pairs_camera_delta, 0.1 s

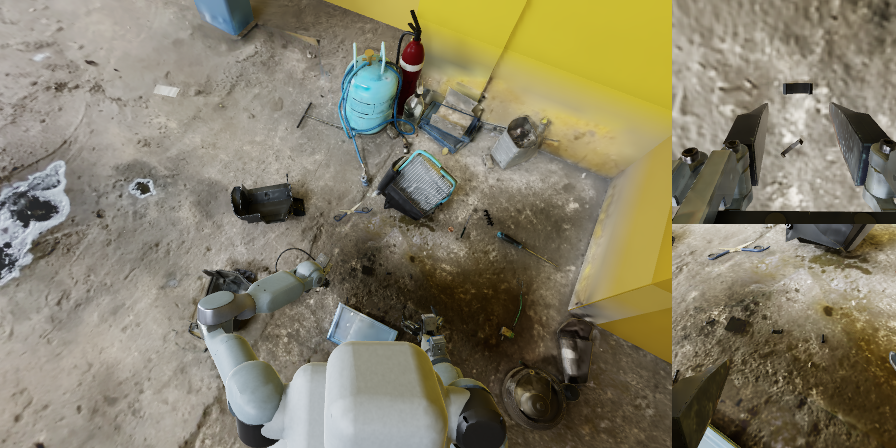R 290 299 1295, -8 -52 85, 99 -11 3, 101. L -57 244 1534, 11 24 97, 86 47 -21, 40. Camera 1548, -1 -40 -92

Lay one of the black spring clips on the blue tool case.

L: position x=+3 y=+0 z=+5 rotation rx=+0.0 ry=+0.3 rz=-0.2 grip=-1
